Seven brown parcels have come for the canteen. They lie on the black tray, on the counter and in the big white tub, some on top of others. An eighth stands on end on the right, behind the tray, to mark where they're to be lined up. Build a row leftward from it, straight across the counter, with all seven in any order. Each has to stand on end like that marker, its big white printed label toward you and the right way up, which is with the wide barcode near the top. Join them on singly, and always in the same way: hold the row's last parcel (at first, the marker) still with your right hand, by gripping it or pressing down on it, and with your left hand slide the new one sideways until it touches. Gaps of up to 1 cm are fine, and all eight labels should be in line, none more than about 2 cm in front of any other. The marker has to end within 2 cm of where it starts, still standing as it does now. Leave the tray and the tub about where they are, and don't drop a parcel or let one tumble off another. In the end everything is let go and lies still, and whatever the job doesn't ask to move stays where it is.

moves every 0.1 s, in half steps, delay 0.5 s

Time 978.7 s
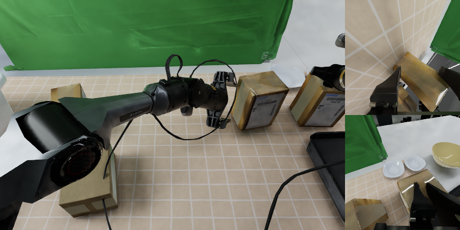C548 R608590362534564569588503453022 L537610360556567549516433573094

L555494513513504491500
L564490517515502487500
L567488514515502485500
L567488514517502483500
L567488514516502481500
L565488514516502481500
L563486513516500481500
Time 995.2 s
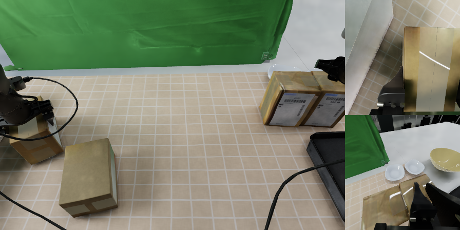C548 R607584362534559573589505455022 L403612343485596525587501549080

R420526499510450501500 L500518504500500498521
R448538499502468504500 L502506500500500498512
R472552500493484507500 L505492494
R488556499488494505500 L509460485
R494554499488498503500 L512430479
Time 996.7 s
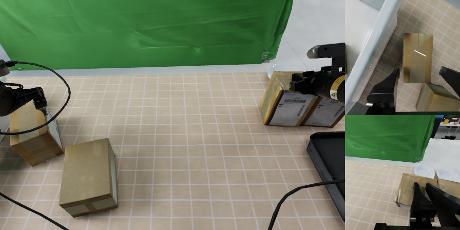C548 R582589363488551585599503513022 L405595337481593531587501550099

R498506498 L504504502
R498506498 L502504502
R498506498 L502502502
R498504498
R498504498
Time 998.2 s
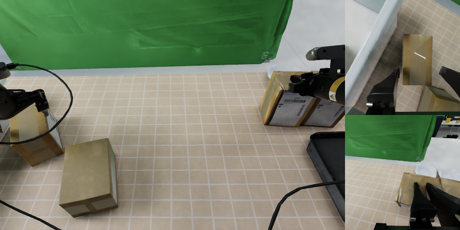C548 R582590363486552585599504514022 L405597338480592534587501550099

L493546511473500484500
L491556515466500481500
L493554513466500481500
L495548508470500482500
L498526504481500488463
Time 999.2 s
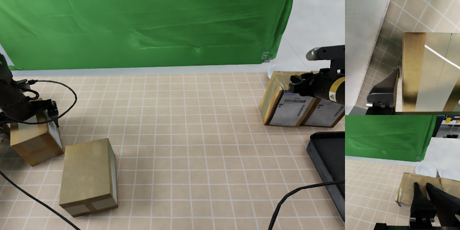C548 R582590363486552585599504514022 L403617343494600505587503548093

L502494500
L500494500
L500482500
L500470500
L517460515508502499490
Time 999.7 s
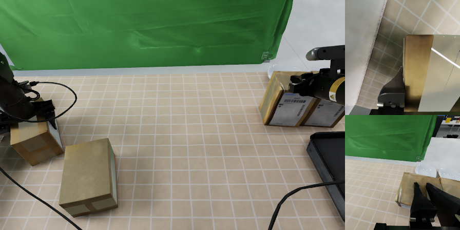C548 R582590363486552585599504514022 L403618343496600502588502548080

L533454529516504501490
L575446556529514506490
L615442574539524511490
L644444588549532514490
L653446593556536517490
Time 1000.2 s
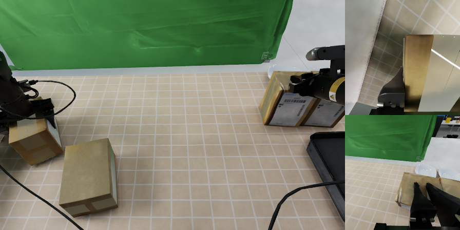C548 R582590363486552584599504514022 L403616343497600500588502548080

L656452589560538517490
L660458583561540515490
L663462578565544508490
L667462576567546504490
L675466571566552498490
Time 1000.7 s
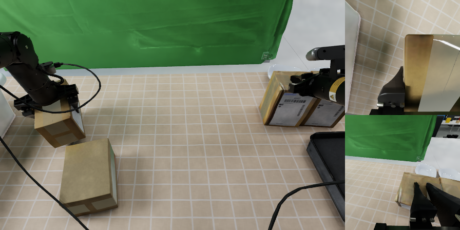C548 R582590363486552584599504514022 L424607354495598519594498534080

L680470565564556494490
L683476554561560489490
L689478546559566485490
L695478531556574477490
L701476523554580471490
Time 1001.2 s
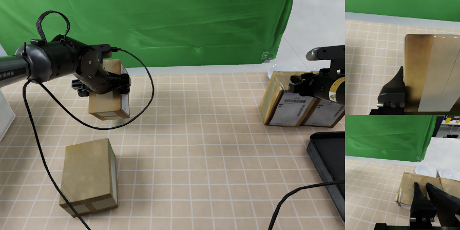C548 R582590363486552584599504514022 L458600369500582557600498503080

L701472505549586464490
L702472489545592458490
L692478463538598455490
L678482444534598453490
L656490418528596453490
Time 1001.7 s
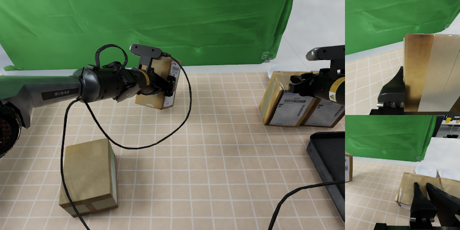C548 R582590363486552584599504514022 L495599378535555576592497460080

L640496402526594454490
L602498407517572464490
L573500413512552473490
L539492442505530484490
L519480466503516490490
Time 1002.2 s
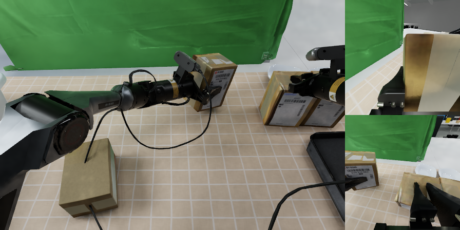C548 R582590363486552584599504514022 L532600375585520548550495414080

L508476481501510494490
L505476486502508496490
L505476486501506494490
L505478488501506494490
L505480490502506496490
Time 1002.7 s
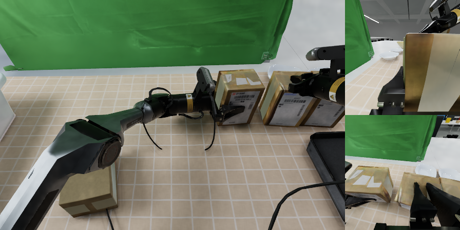C548 R582590363486552584599504514022 L548605362599499514514497401080

L503484494
L504488496
L502494498
L502496498
L502496498
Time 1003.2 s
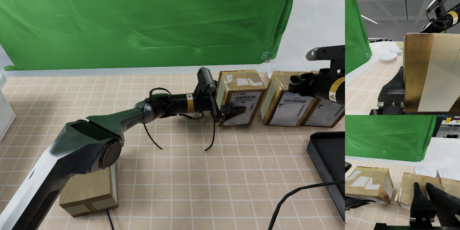C548 R582590363486552584599504514022 L549604360599498512512498401080

L502496500
hold
hold
hold
hold
L502510500
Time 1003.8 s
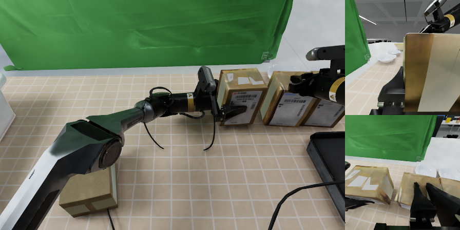C548 R582590363486552584599504514022 L549602360599497511510498401080

L504518502500498498490
L504528502
L504538502
L500534502498498500508
L500524502
L500512502
L498510504
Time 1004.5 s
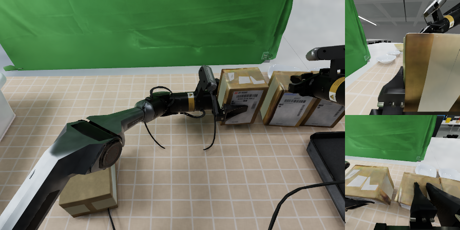C548 R582590363486552584599504514022 L549602360599496510510498401080

L498512502
L498514502498500500520
L498516502498500500520
L488514501498500500512
L476516500
L448514497
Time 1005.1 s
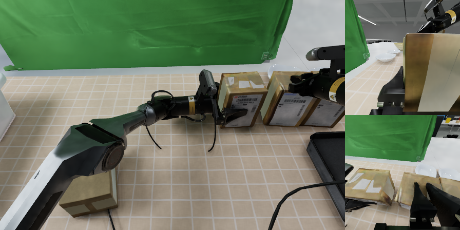C548 R582590363486552584599504514022 L550605359599496510510498401080

L421506497498498504500
L403502498499496506500
L398502499499494506500
L406502502491486513500
L416502503483478517500
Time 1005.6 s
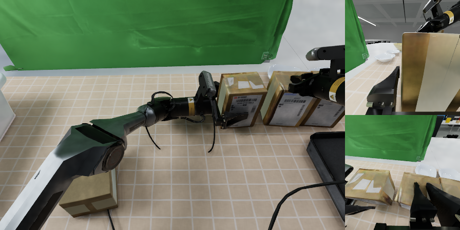C548 R582590363486552584599504514022 L549606358599496509509498400099

L429498516466460523500
L436500530450444524500
L443504535437434517500
L444506531428430508500
L452512520425430494496
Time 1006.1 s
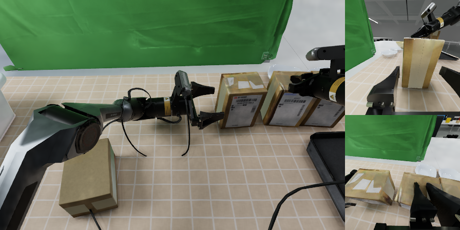C548 R582590363486552584599504514022 L531604358599500514514495401099

L457518512424432484500
L464520505426434476495
L472522498427436470500
L483522491427438464500
L493522487428440460500
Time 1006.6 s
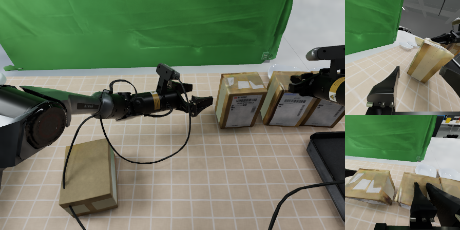C548 R582590363486552584599504514022 L520600365586520547551466421099

L504522482428442456500
L510524477430444454500
L516524477430446452500
L522518478429448450500
L530516479433454448500
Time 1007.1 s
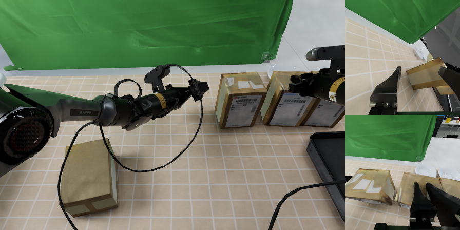C548 R582590363486552584599504514022 L514601368565533569563426475094

L538516481437458447500
L541522488452472460500
L544532496468484475500
L526534498481494490500
L512530495490500499500
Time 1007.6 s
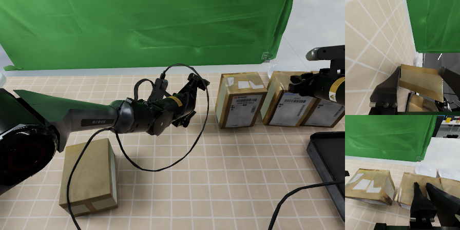C548 R582590363486552584599504514022 L516606364551546573531412535094

L501526494492500503500
L500522496494502505500
L499522494497504506500
L497522494497504506500
L498518496499502506500
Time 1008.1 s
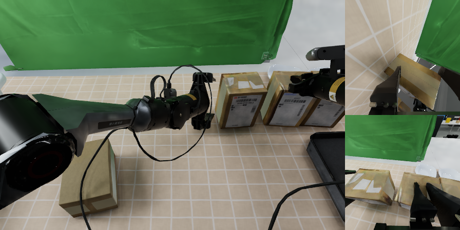C548 R582590363486552584599504514022 L524608363551551570500419559094

L498514496
L498508498
L498504498
hold
hold
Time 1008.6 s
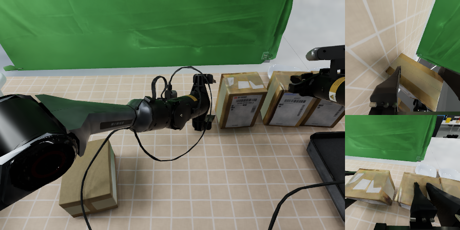C548 R582590363486552584599504514022 L524609362551552569500420560094

hold
hold
hold
hold
hold
hold
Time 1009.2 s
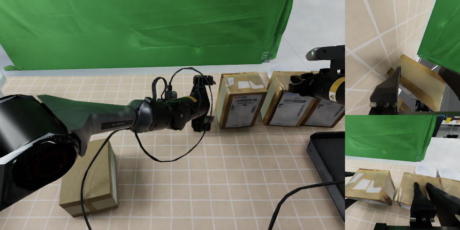C548 R582590363486552584599504514022 L524610362550553569502420560094

hold
L514498501500502498500
L528498502502504498500
L547498504506506495500
L561494509507508493500
L565492512509506491500
L565490514511506491500
L559490513511506491500
L551488512511504491500
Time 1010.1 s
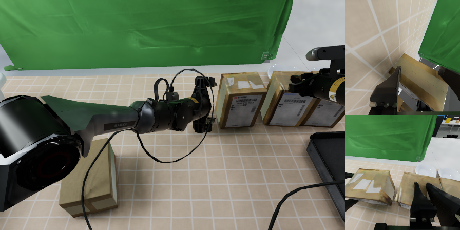C548 R582590363486552584599504514022 L526611362551553568503420560094

L531486511507502493500
L517484509508500495500
L501484506504500498500
L490484505502498498500
L478486506500496498500
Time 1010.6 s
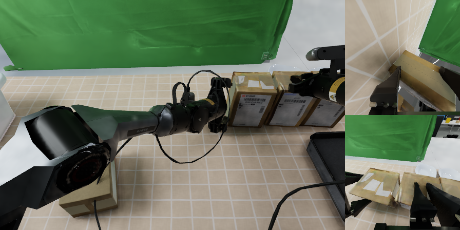C548 R582590363486552584599504514022 L538612364556548567502418557094

L466486507498494500500
L472482506
L481482510
L491484509
L495486508
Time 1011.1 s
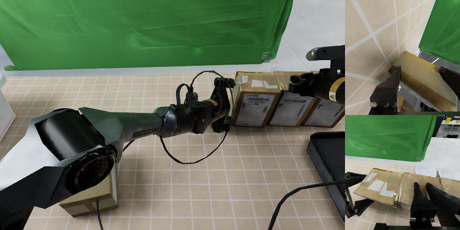C548 R582590363486552584599504514022 L539613364557547567502417556094

L495486508
L495486508
L495486506
L497490506
L498494504
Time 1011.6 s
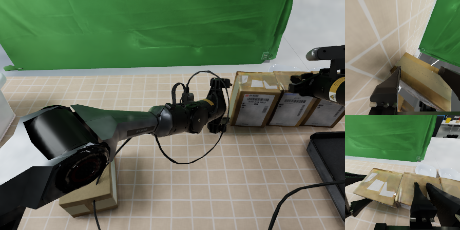C548 R582590363486552584599504514022 L537612363555549567502418557094

hold
hold
hold
R498490502502500500500 L494496495503506510500
R498480502504500500500 L485496487504512520500
